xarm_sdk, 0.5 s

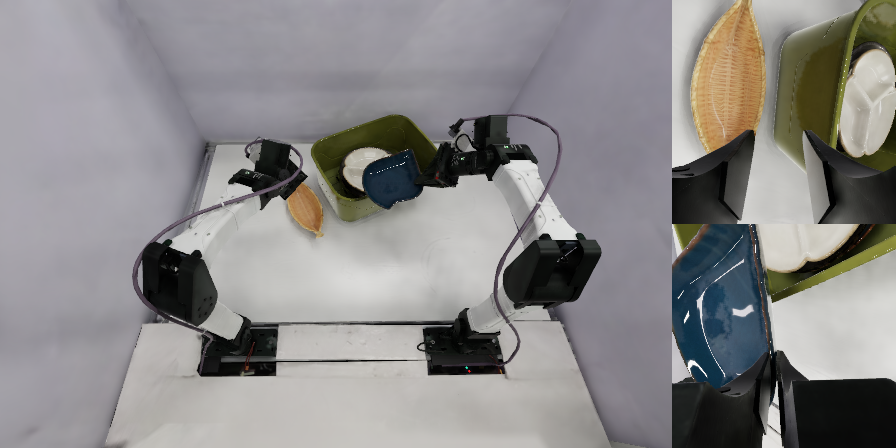R 384 -194 235, 47 60 -64, 5 -75 -66, 5. L 415 156 191, 73 -5 -68, 46 -70 55, 41. Camera -107 43 854, 49 0 -87, -1 -100 0
right.set_servo_cartesian([383.9, -193.8, 234.7, -134.0, -22.3, -17.8])
right.set_gripper_position(49)
left.set_servo_cartesian([414.9, 155.6, 191.4, 141.3, -29.4, 54.5])
left.set_gripper_position(373)

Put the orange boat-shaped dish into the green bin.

right.set_servo_cartesian([460.3, -164.0, 252.4, -135.1, -21.8, -18.6])
right.set_gripper_position(0)
left.set_servo_cartesian([402.5, 202.4, 131.1, 141.6, -30.8, 50.3])
left.set_gripper_position(379)
